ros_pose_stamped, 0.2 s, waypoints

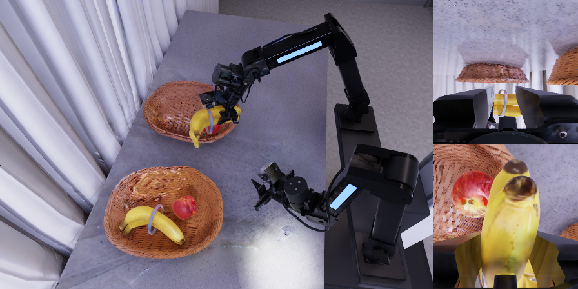R 490 -130 134, 40 16 -90, -39 92 -1, 37. L 337 67 90, 70 -58 -43, 64 77 -1, 29. Camera 407 532 958, 7 -55 -83, -99 -13 0
right_pose: {position: {x: 0.4898, y: -0.1299, z: 0.1340}, orientation: {x: -0.194, y: 0.956, z: 0.040, w: 0.215}}
right_gripper: {position: 0.0372}
left_pose: {position: {x: 0.3372, y: 0.0674, z: 0.0898}, orientation: {x: 0.283, y: 0.795, z: -0.185, w: 0.503}}
left_gripper: {position: 0.0288}

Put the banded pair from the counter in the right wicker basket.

right_pose: {position: {x: 0.5121, y: -0.1588, z: 0.1303}, orientation: {x: -0.139, y: 0.968, z: 0.027, w: 0.208}}
right_gripper: {position: 0.0000}
left_pose: {position: {x: 0.3372, y: 0.0674, z: 0.0898}, orientation: {x: 0.283, y: 0.795, z: -0.184, w: 0.503}}
left_gripper: {position: 0.0303}
